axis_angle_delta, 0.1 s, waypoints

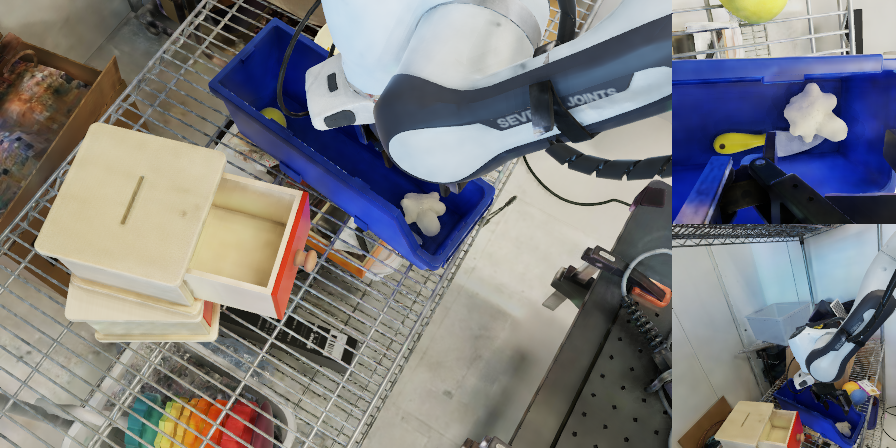R 585 -67 109, -23 -9 -97, -97 5 23, 78. Camera 453 290 823, 23 -32 -92, -81 -58 0

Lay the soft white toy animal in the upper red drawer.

position: -0.5 0.0 -1.6; rotation: 0.33 -0.10 0.94 8.0; gripper: 7.7
